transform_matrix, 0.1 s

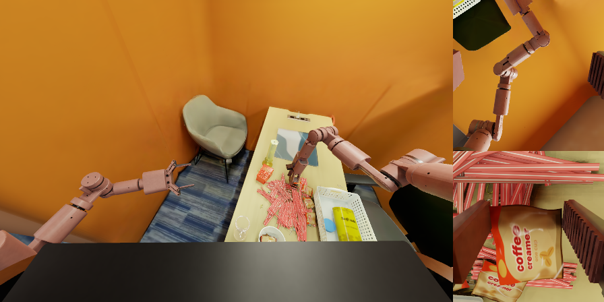R 524 -377 63, 0 0 -100, 99 -14 0, 50. L 408 140 284, 22 -98 0, 80 18 57, 81. Base. Camera 60 0 795, 69 0 -73, -1 -100 0
right matrix: 0.143 0.990 -0.002 0.524 0.990 -0.143 -0.005 -0.377 -0.005 -0.002 -1.000 0.063; gripper: 0.050
left matrix: 0.555 0.803 0.219 0.408 0.123 0.181 -0.976 0.140 -0.823 0.568 0.002 0.284; gripper: 0.081
base: 0.000 0.000 0.000

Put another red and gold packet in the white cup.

right matrix: 0.143 0.990 -0.002 0.523 0.990 -0.143 -0.005 -0.376 -0.005 -0.002 -1.000 0.068; gripper: 0.047
left matrix: 0.555 0.802 0.221 0.408 0.124 0.183 -0.975 0.140 -0.823 0.568 0.002 0.285
